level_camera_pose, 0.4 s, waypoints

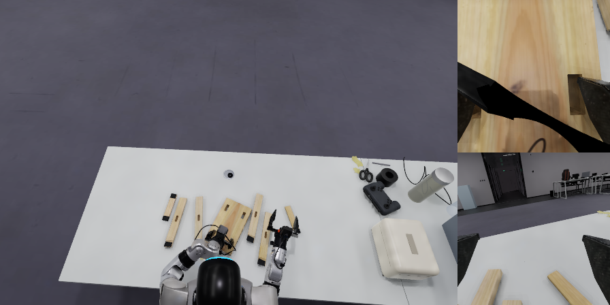R 262 1040 415, 28 -11 95, 95 15 -27, 85. L 6 1170 368, 28 77 57, 90 -1 -44, 80. Camera 1207, 2 82 57, 100 -3 0
R566760354528489595595515473085 L502792342528577557590499456080

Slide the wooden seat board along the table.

L501795342528577557590500456039
